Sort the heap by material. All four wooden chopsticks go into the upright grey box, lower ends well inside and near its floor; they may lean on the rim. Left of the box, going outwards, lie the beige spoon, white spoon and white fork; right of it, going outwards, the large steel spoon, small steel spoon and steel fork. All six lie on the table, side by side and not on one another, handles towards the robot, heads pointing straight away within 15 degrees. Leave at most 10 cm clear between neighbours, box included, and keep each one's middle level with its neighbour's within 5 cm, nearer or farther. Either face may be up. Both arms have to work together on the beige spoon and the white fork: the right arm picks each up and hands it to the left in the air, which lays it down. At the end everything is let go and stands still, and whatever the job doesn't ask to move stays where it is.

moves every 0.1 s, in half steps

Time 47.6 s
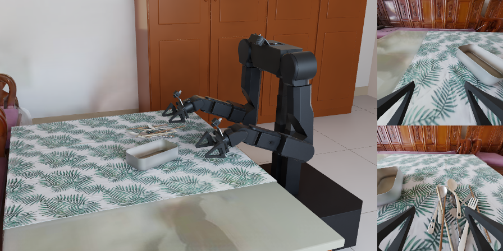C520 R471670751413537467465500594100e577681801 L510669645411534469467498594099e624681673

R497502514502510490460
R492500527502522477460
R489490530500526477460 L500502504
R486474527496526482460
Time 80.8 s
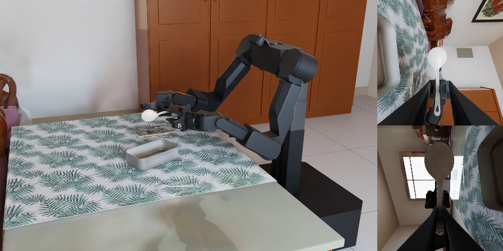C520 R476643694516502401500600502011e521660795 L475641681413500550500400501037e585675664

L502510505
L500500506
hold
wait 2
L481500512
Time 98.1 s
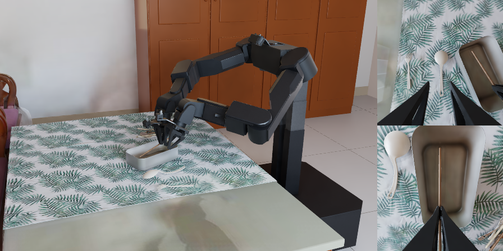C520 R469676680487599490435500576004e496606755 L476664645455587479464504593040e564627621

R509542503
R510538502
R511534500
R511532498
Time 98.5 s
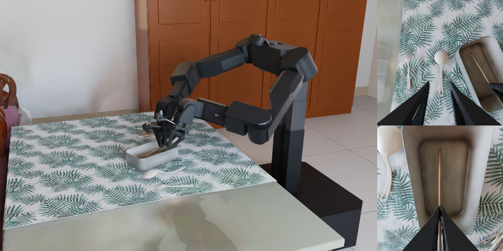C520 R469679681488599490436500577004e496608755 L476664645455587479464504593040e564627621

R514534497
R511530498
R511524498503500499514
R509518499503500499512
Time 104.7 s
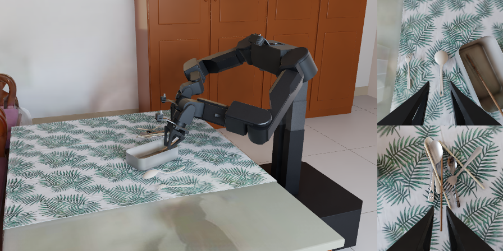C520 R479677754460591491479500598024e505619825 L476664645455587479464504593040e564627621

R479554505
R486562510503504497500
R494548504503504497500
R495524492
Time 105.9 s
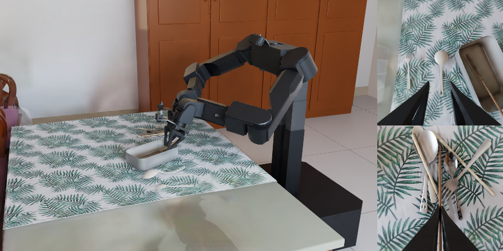C520 R476688756460591493481499598004e507625825 L476664645455587479464504593040e564627621

R504502495
R503502497
hold
R509492503
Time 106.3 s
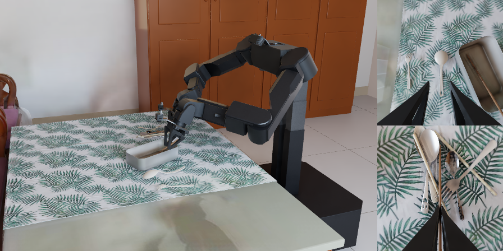C520 R476688756460591493482500598004e507625825 L476664645455587479464504593040e564627621

R518486509
R524476511
R525472513
R513456516
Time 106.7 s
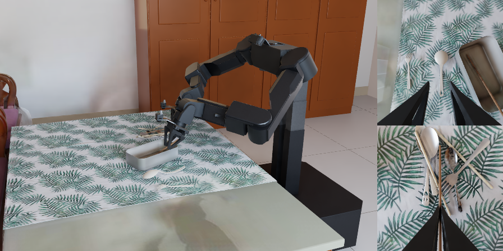C520 R480685757461592493482500598004e508624826 L476664645455587479464504593040e564627621

R509446510
R508422503
R513412505
R511440504
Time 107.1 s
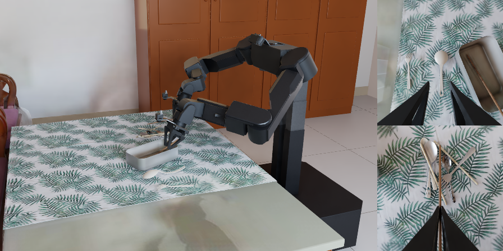C520 R481672757460591492482501598004e505617827 L476664645455587479464504593040e564627621

R506472502
R506498507
R506500507
R506500507
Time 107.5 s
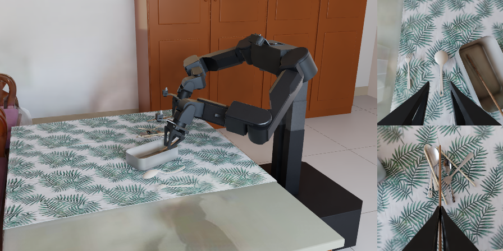C520 R481670757459591492481501598004e505615828 L476664645455587479464504593040e564627621

R506500507
R502498505
R500498504
hold
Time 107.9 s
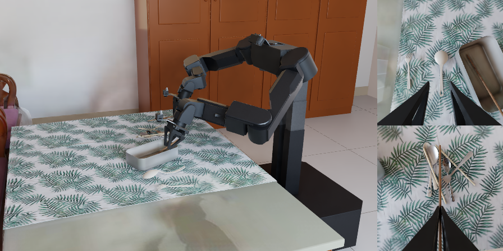C520 R482670758460591492481500598004e505614827 L476664645455587479464504593040e564627621

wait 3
R496498471503492499497
R492496440503486497497
R481490418501484498497
R479490413501484498497
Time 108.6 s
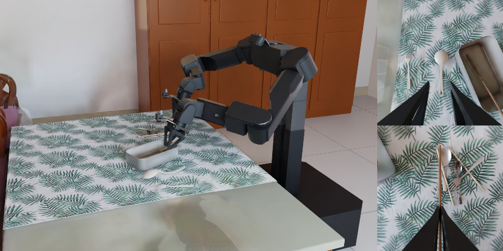C520 R482669748463592490472499596004e500612820 L476664645455587479464504593040e564627621

R478494426503486497497
R476494425503486497497
R478494421501486496497
R478494421501488496497
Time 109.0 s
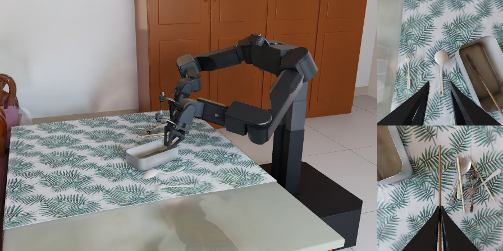C520 R479669734467593487461499592004e496610808 L476664645455587479464504593040e564627621

R478492426503488499497
R479492424503486499497
R480492422503486497497
R477492423503488497497
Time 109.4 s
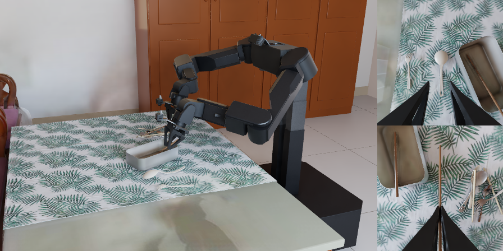C520 R477668719471595485451499587004e493607796 L476664645455587479464504593040e564627621

R477490423501488498497
R476492425501488496497
R478492426503490497497
R475490423503490499497
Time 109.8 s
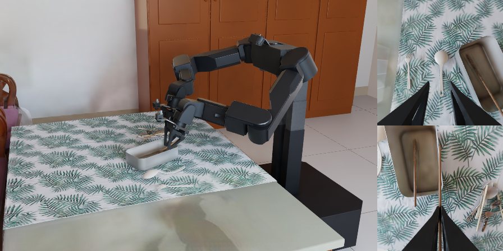C520 R475667707475595484443499582004e491605786 L476664645455587479464504593040e564627621

R478492420501486496497
R478496432501488496497
R477508440503492499497
R478520443503492497497
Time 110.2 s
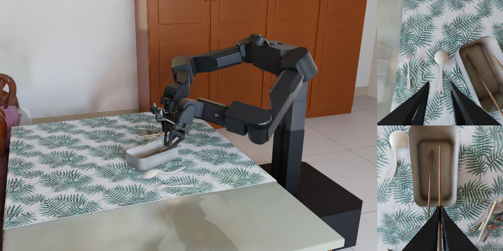C520 R473667692479596482433499574004e492604774 L476664645455587479464504593040e564627621

R486538457
R489546477
R495548492
R499546497
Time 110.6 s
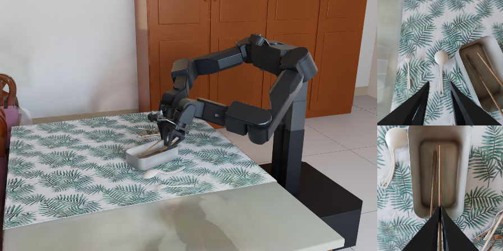C520 R471674689480597483432499574004e493607769 L476664645455587479464504593040e564627621

R500534494
R502526490
R502526494
R500524496
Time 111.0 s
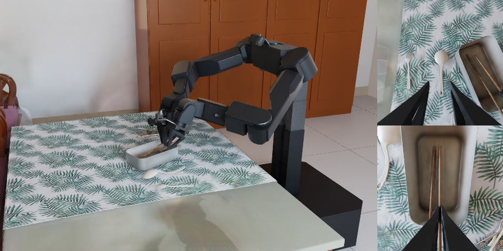C520 R471678688481597483432500574004e493609768 L476664645455587479464504593040e564627621

R502522494
R500520494
R503522492
R501516492499500502514
